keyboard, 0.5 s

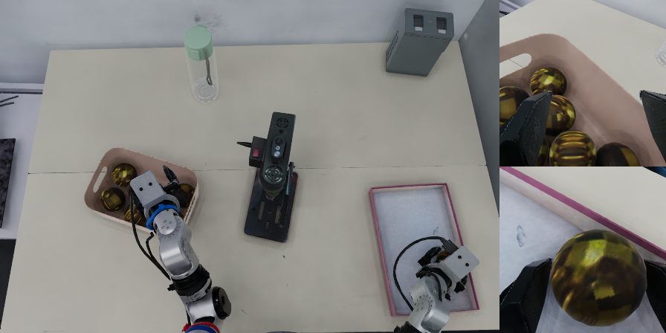R 467 1054 205, 61 64 48, 62 0 -78, 68. L -208 933 364, -38 42 82, 86 -15 48, 67. Camera 1079, 1 92 39, 100 -1 0

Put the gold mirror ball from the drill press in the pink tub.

R> a1 r11 q2 l1 x22 L> z14
